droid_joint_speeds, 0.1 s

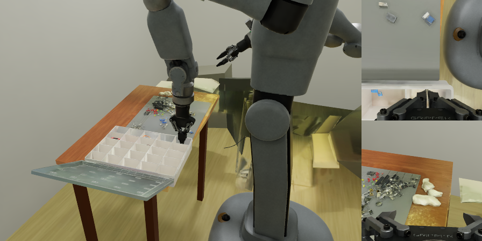R joints -121 72 72 134 20 -33 -37, 301 -351 190, 78 20 -59, 26 -97 1, 102. L joints -39 -74 128 -116 -92 27 -7, 289 144 25, 0 0 -100, -100 -8 0, 4. Camera -34 991 648, 31 -81 -50, -93 -36 0

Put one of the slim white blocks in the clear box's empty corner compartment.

[0.00, 0.00, 0.00, 0.00, 0.00, 0.00, 0.00, 0.00, 0.01, -0.14, 0.10, 0.05, -0.07, -0.16, -0.01, 1.00]
